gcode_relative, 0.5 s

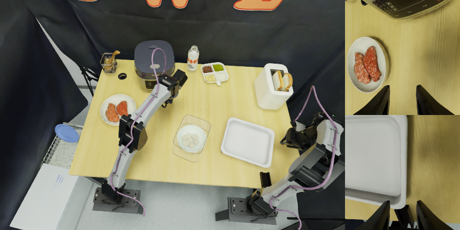R 279 -468 128, 7 24 -97, -27 -93 -25, 29. L 470 163 177, 39 43 -81, 5 -89 -45, 28. Camera -100 49 1009, 49 3 -87, 7 -100 0

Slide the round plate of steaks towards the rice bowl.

T1 G91 G1 X0.0 Y0.0 Z0.0 A0.0 B0.0 C0.0 S29.6
T2 G91 G1 X8.0 Y55.8 Z-22.3 A-4.1 B8.1 C3.8 S28.1
